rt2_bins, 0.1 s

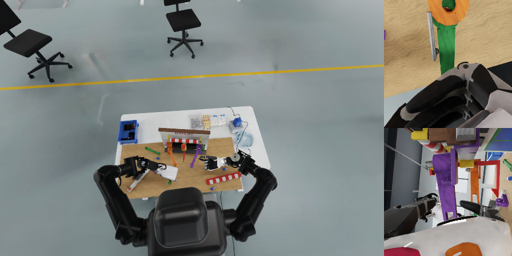R 395 -86 208, 29 94 19, 9 17 -98, 34, tips -25 117 190, -27 170 196, -32 130 140, -50 131 137, -69 135 136. L 272 110 139, -14 5 -99, -29 -96 -1, 13, tips 24 129 188, 25 165 193, 33 132 138, 50 134 137, 68 137 134. Camera 8 -25 1314, 49 -1 -87, -2 -100 0

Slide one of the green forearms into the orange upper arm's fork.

0 128 128 128 128 128 128 155 128 128 128 128 128 128 128 128 128 128 128 128 128 128 128 128 128 128 128 128 128 255 128 128 128 128 128 128 128 128 128 128 128 128 128 128 128
